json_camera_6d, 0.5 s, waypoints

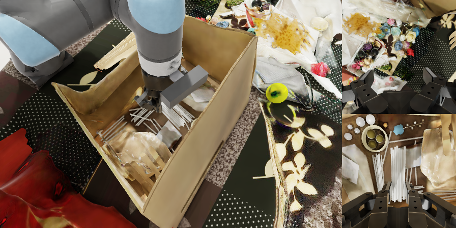R -19 -27 573, 0 45 89, -75 59 -30, 23. L 173 -457 552, 1 48 88, -99 11 -5, 85. Camera 615, 0 -45 -89
{"right": {"position": [-0.019, -0.027, 0.573], "rotation": [0.659, 0.672, -0.338, -0.752, 0.587, -0.300], "gripper": 0.023}, "left": {"position": [0.173, -0.457, 0.552], "rotation": [0.118, 0.872, -0.475, -0.993, 0.107, -0.050], "gripper": 0.085}}

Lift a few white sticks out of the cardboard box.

{"right": {"position": [-0.019, -0.035, 0.562], "rotation": [0.661, 0.671, -0.336, -0.750, 0.589, -0.301], "gripper": 0.023}, "left": {"position": [0.173, -0.457, 0.553], "rotation": [0.118, 0.872, -0.475, -0.993, 0.107, -0.050], "gripper": 0.085}}
